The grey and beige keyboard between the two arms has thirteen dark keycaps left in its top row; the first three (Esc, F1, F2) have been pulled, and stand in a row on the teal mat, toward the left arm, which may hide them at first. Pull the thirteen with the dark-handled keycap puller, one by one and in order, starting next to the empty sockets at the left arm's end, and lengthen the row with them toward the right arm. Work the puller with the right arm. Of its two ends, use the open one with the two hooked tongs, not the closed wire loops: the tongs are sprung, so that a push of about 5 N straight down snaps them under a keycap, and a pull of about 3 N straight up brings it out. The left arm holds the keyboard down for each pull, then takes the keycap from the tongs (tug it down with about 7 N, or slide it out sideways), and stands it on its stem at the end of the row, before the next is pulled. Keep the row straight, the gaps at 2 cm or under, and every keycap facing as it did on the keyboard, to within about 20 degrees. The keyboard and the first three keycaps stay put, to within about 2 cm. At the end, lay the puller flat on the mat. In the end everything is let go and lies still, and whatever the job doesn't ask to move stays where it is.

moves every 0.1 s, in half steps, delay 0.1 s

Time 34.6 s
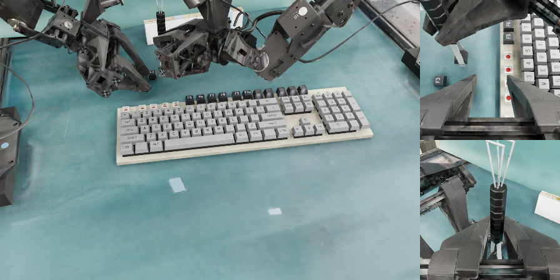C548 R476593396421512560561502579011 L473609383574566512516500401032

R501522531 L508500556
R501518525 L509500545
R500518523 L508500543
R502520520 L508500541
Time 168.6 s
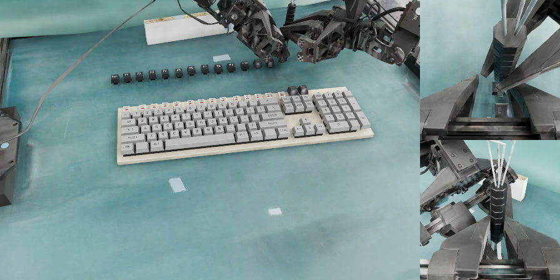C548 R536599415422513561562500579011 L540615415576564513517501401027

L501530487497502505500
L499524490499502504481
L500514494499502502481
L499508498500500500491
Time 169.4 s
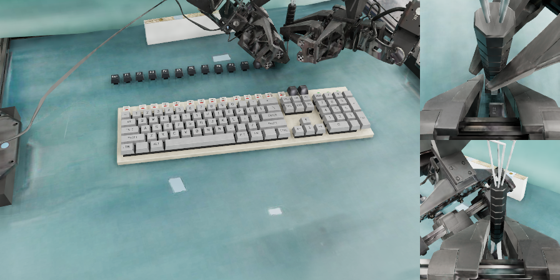C548 R536600415422513561562500579011 L541619414575565512516500401016

R500474500 L498506501
R499462498 L498508499
R498456501 L498510499
R500474500
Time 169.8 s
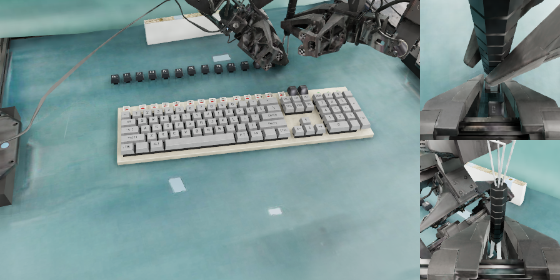C548 R535595415422512561562500579011 L541620414575566512516500401016

R504484501 L501500496
R508486500 L504498491
R511488501 L504500493
R515494502 L502500493
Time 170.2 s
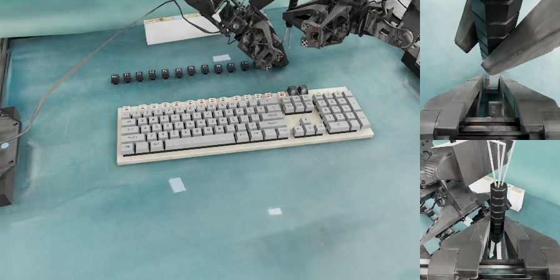C548 R536592416422512562562500578011 L541620413575565512516500401016

R517500501 L500500494
R517500501 L501498496
R516498499 L501496498
R510498497
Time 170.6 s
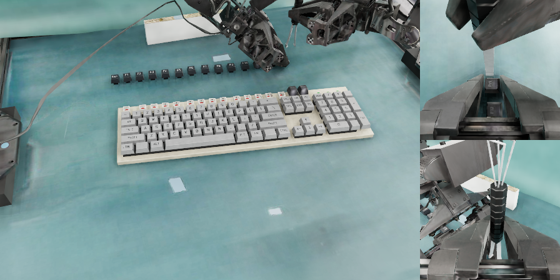C548 R539591416422513562562499578011 L541620413575565512516499401016

R505500496
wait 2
L501498496
L501498496
hold
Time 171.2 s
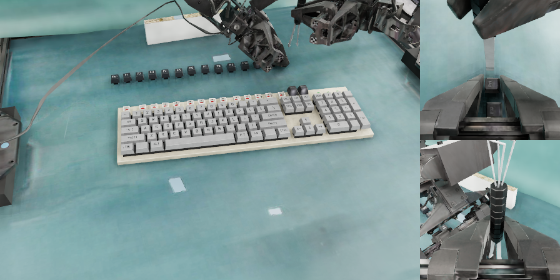C548 R540591416422513562562500578011 L541620413575566512516500401016

L501498496
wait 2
L499500498
L500504500
R501498498 L501506502
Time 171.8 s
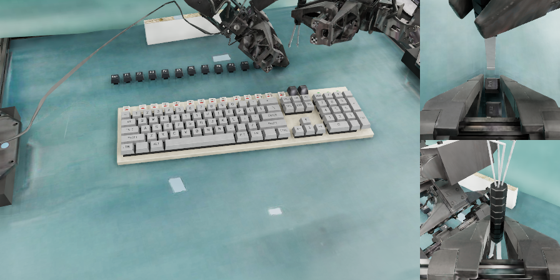C548 R540591416422513562562500578011 L541620413575565512517500401016

L500508500
R506500498 L500508500
R506498498 L500510500
R508498498 L499510502500500500518
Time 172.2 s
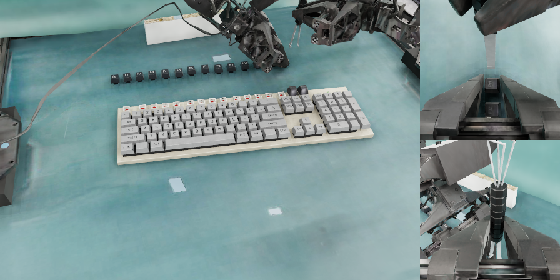C548 R541591416422513562562500578011 L541620413575565512516500401016

R508498498 L500510500500500500518
R507498496 L499510502500500500511
R507498496 L498508507
R508498498 L493478506
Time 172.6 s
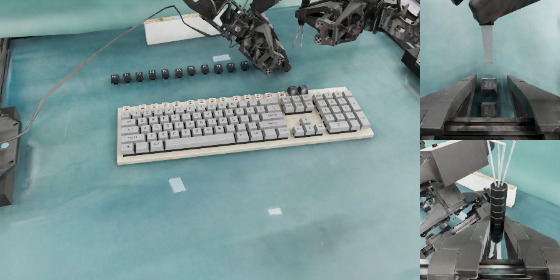C548 R542591415422513562562500578011 L541621412575565512515500401032

R506500498 L492444500
L491428496
R498500486 L492430471
R495500476 L490444445
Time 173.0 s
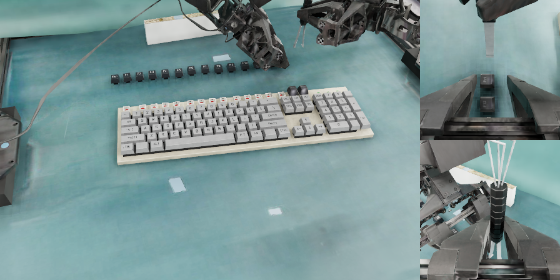C548 R543590415422513562562500578011 L539617410574567511516499401032

R492500465 L489460424
R488498474 L497466445
R485500471 L495472445
R484502465 L487474446
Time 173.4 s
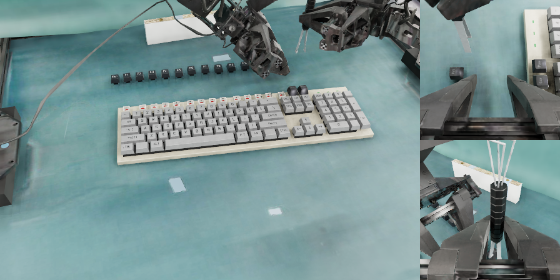C548 R543590410422513561562500578011 L537614399574567511514500401032

R483502455 L486474429
R486502466 L495474445
R484502467 L494476441
R483502463 L487478441
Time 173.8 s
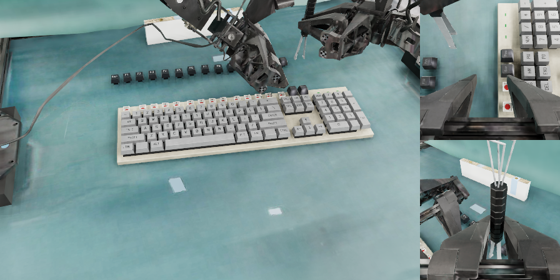C548 R541590405422513561562501578011 L535613388574566511514501401032

R482502453 L484478428
R486502465 L493478446
R486502466 L492486444
R484502465 L489492447
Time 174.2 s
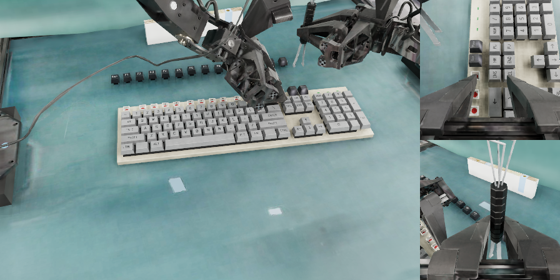C548 R540590399422513562562501578011 L532612377574566512514502401032

R485502461 L488492443
R486502465 L490492445495498497500
R488502479 L497488468495498495500
R487504477 L501492489
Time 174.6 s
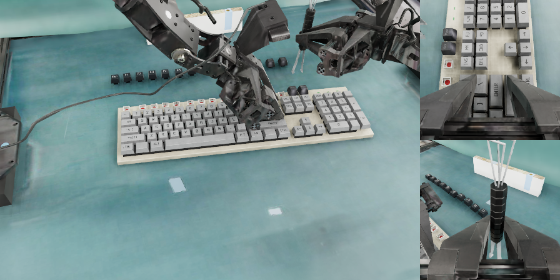C548 R538590394422513562562500578011 L530613368574567511514501401032

R486506473 L503492503
R487506468 L503498503
R488506472 L501500504
R490506480 L501500504
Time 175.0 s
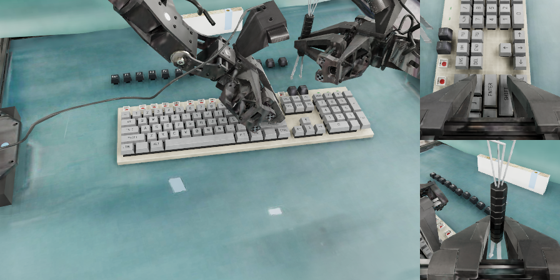C548 R537591390422513562562500578011 L530613367575566511515500401032

R492508488 L500510506
R493510491 L500516506
R492510494 L498522509
R492510494 L498520509
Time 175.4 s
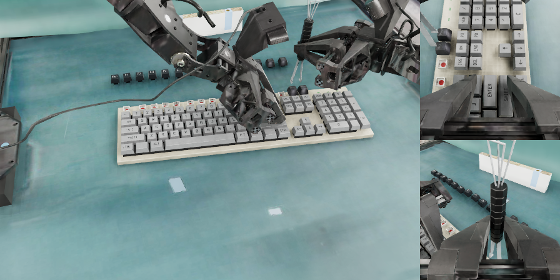C548 R537592389423513562562499578011 L530614367575565511515500401032

R492506494 L496514509
R492502494 L496512507
R492502494 L496512507
R491502492 L496512507
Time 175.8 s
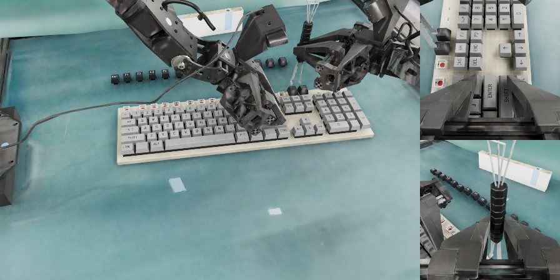C548 R537593389423513562562499578011 L531614367576564511515500401032

R492500494 L496514507
R495502495 L494512508
R497500497 L493512506
L493512506
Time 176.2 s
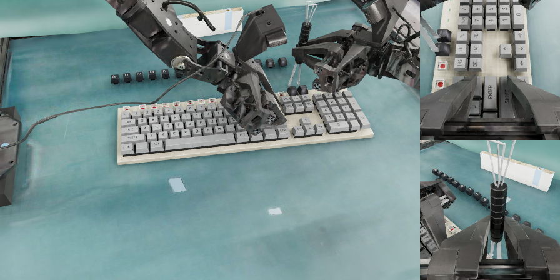C548 R536593388422513562562500578011 L531614367576564511514500401032

L494512508
L494512508
R499504498 L493512506
R499508498 L493514506
R500512500 L493514506
R499514498 L493514506
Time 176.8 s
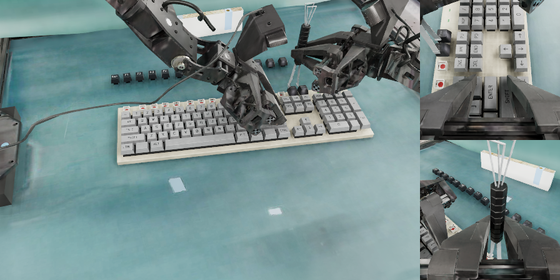C548 R536594388422513562562500578011 L531614367576564511514500401032

R500520500 L493514506
R500526500 L493512506
R502526499 L493514506
R502528499 L493512506
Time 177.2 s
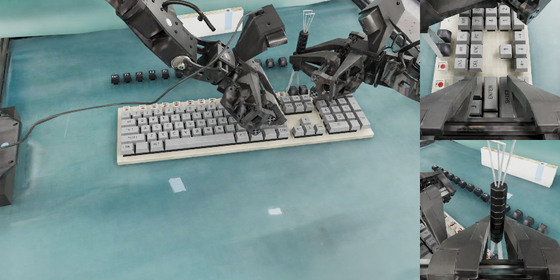C548 R536597388422512562562500578011 L531614367576564511514500401032

R502518499 L493512506
R502512499 L493512506
R502494501 L493512506
R502478501 L493512506
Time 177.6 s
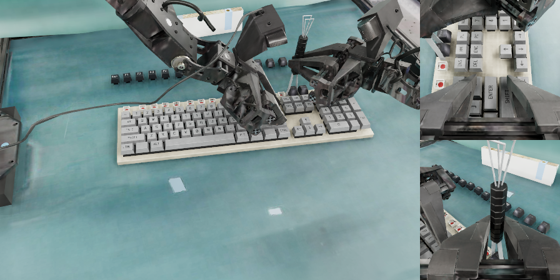C548 R536599388422511562562500578011 L531614367576564511514500401032

R502460501 L493512506
R503446503 L493512506
R507452510 L493502506
R511464518 L493488506
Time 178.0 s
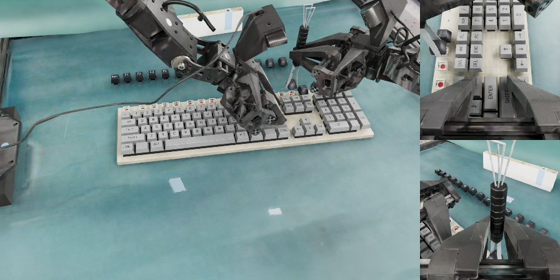C548 R535593387422512561562500579011 L531614367576564511514500401032

R521482544 L495468510
R531496566 L498448515
R533504578 L510450543
R531508579 L524454568505500495500
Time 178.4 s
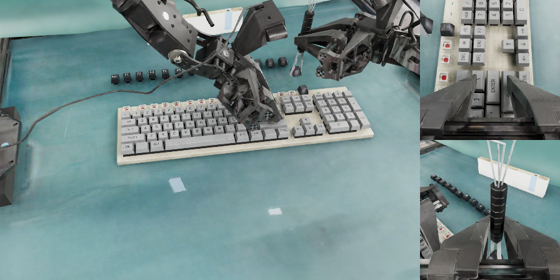C548 R538590393422512561562501579011 L529613368573567510516498401032

R525506559 L526462570509502493500
R521510559 L525474574509504495500
R520512563 L527482573506504498500
R517512560 L526486568506504498500
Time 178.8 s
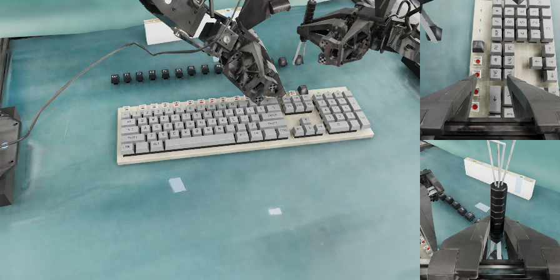C548 R541591403421512561561501579011 L532609380574566511517498401032

R517514560 L525488572508504498500
R516516558 L528492575505504496500
R517518553 L526492570
R513522538 L525498572
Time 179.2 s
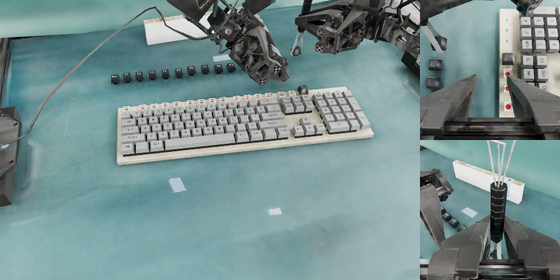C548 R541592413421511561561502579011 L535610392574566511515499401032

R509524516 L526500570
R508524506 L524500564
R510518505 L518494547
R508516506 L517490539
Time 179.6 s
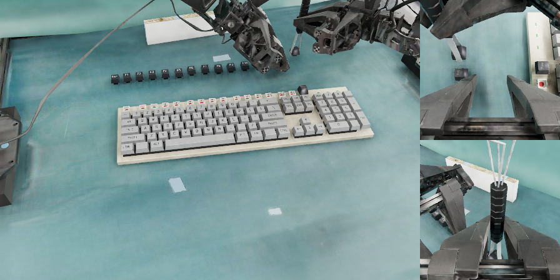C548 R542595415422512561561501579011 L537613402574567511515499401032

R508516506 L519490536
R506514507 L518490534
R505512505 L516486533
R505510503 L515486529
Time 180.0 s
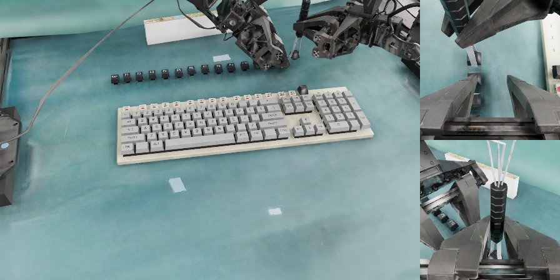C548 R542598415421512561561501579011 L539615407574567510514500401032

R505510505 L514486527
R504508505 L515484525
R504508505 L513486525
R504508505 L513484523
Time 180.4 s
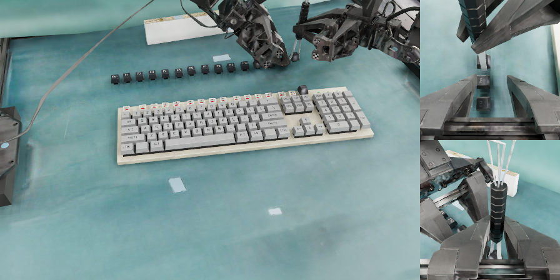C548 R542599415422513561561500579011 L540616410574567510514500401032

R504504505 L512480520
R505502505 L510478514
R505502505 L510478512
R504502505 L511478509
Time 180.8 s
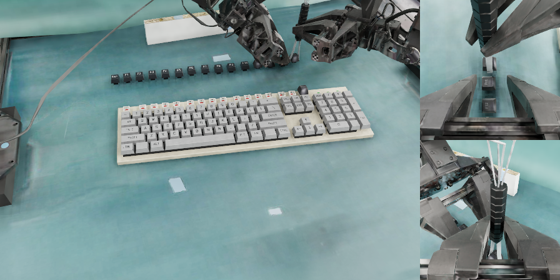C548 R542599415421513561561500579011 L540616411574567510514500401032

R504502505 L511478509
R503502503 L511478509
R503502503 L507484509
L505486505
L503490503
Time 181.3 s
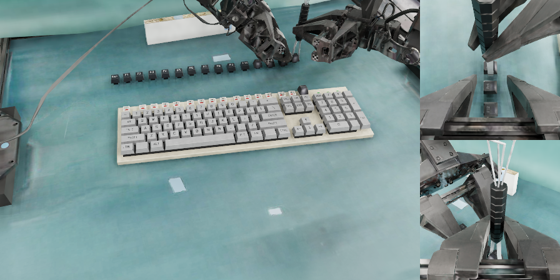C548 R542600416422513561562500579011 L541615412574566511514500401032

L501490504
L501492502
L501494502
L501492502
L502494499
L502494499
L502494499
L502494499
L501494502
L501494502
L501494502
L502496499
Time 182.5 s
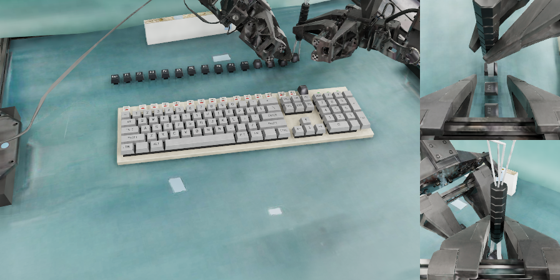C548 R542600416422513561562500579011 L541614412575566511515500401032

hold
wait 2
L511514503
L525526507
L529540506
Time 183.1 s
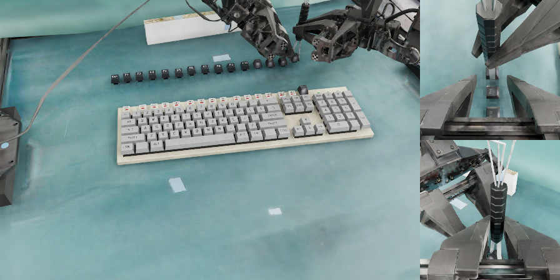C548 R542600416422513561562500579011 L543612413576564512515501401032

L527554499497498505500
L517550493497500505500
L511544488497502505500
L506538486497502505494
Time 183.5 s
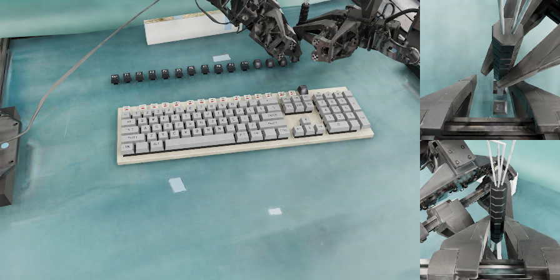C548 R542600416422513561562500579011 L547615416576564514517501401032

L503534489497502505494
L500534485495502505500
L501534487495500505500
L500532485495500505500
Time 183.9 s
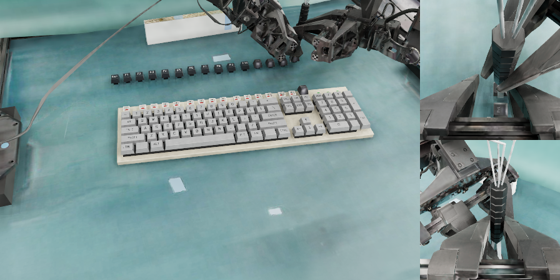C548 R542600416422513561562500579011 L547615416576564514517501401026

L500532485
L499526490497502503482
L496518495499500502482
L498506499500500500491
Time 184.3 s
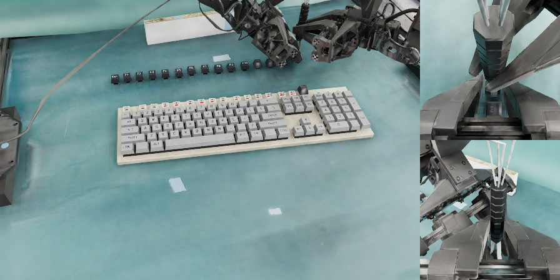C548 R542600416422513561562500579011 L547618414575565512516500401016

L498506501500500500494
L496506501501500502494
L496508499499500502494
R500488500 L498506501
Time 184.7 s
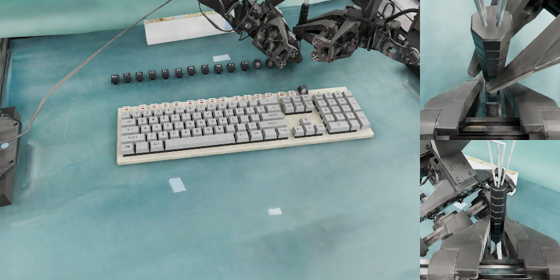C548 R542600416422513561562500579011 L548619414575565512516500401015

R500474500 L498506501
R500462500 L498508501
R499454498 L496514499
R504468501 L499506498
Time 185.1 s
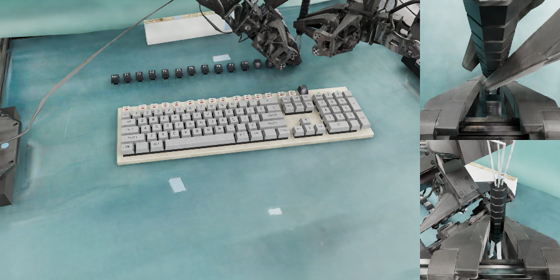C548 R542595416422512561562499579011 L547620414574566512516500401015

R507478502 L500506494
R520486505 L501506496
R533490505 L498508494
R528494502 L498508494
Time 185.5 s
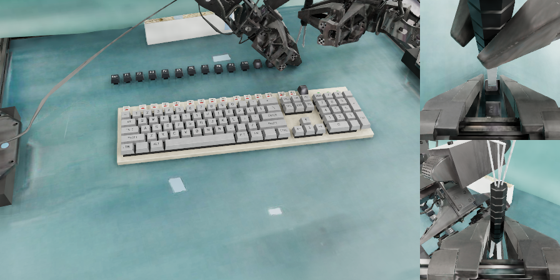C548 R544591417422512562562500578011 L548620414575565512516500401015

R516498498 L498510494
R510498493 L498510492501502502518
R508496491 L496510495501502502518
R508498491 L498508494501502502511
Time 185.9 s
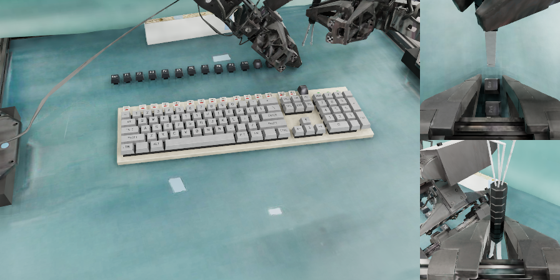C548 R547591417423513562563499578011 L548621414575565512516500401026

R509498493 L499504496
R507498494 L494474493
R507498494 L491444490
R505498495 L490422486
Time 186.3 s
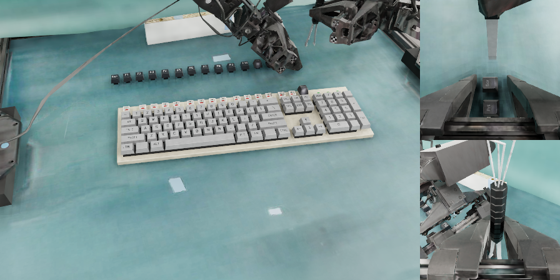C548 R549590416423513562563500578011 L547621413574567512516500401032

R499500484 L488424466503506495500
R494500473 L485440440505508495500
R490500463 L483454420503510495500
R487500468 L491460438502508493500
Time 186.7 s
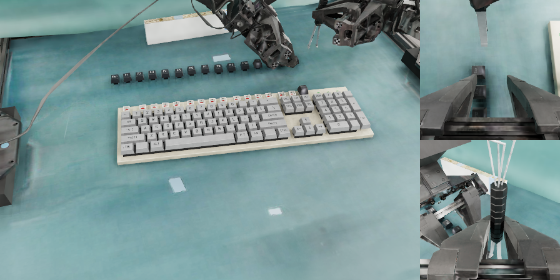C548 R550590414423513562563500578011 L542616407573568509513499401032

R484500467 L489464439500508494500
R483502461 L482464437500506494500
R480500454 L477466427501506496500
R483500463 L487466441500506494500
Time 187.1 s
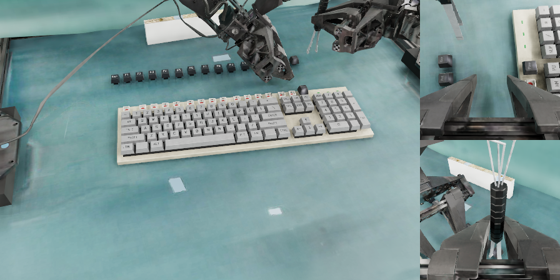C548 R548590409423513562563500578011 L539614396574567506508500400032

R483502463 L488470435501508496500
R482502459 L481474433501508496500
R479502450 L478470423501508496500
R483502461 L487472439498506494500
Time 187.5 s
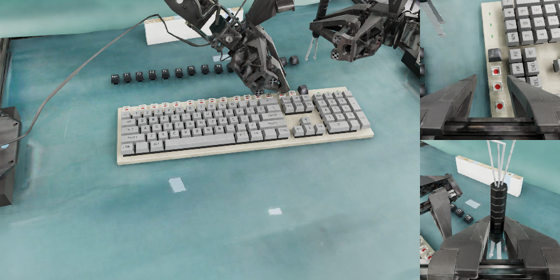C548 R546590403423513562563500578011 L535613384574567503503500400032

R483502463 L486480437499504496500
R485500461 L482486438
R484500457 L482488437499502496500
R485500461 L487488439498504494500
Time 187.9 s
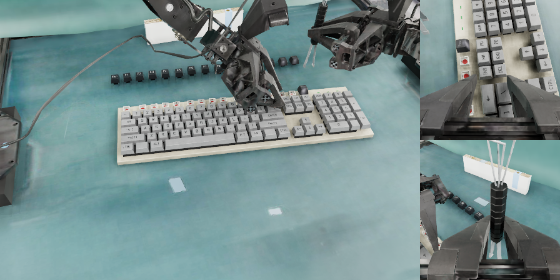C548 R544590397423513562563500578011 L532613374574567501501501400032

R488502472 L490486459
R486504473 L496490480
R485506469 L501490496
R486506465 L503492497
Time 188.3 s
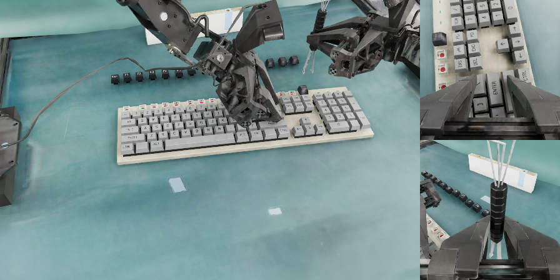C548 R543591394423513562563500578011 L530614368575566500500500400032

R487504468 L503496497
R488504474 L501498498
R491504484 L499504498
R492508488 L499512498
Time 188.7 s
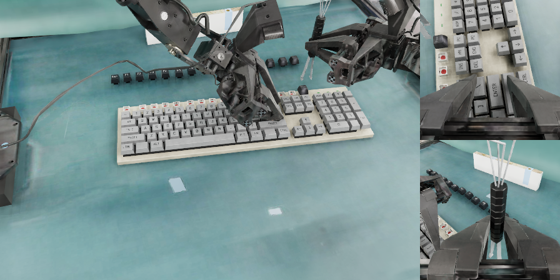C548 R542591390423513562563499578011 L530613368576565500500500400032

R492510488 L498518499
R493510490 L496520501
R493506490 L496514501
R492502488 L496512499
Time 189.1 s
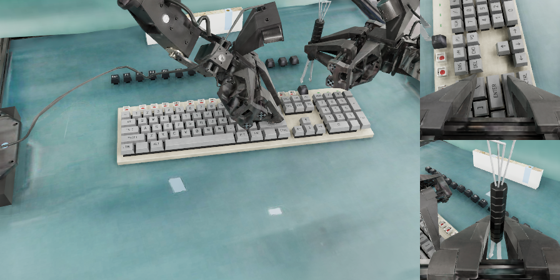C548 R542593390423513563563498578011 L531614368576564500499501400032

R492500488 L496512499
R492500488 L496512499
R495500491 L494512500
R496500495 L496510499
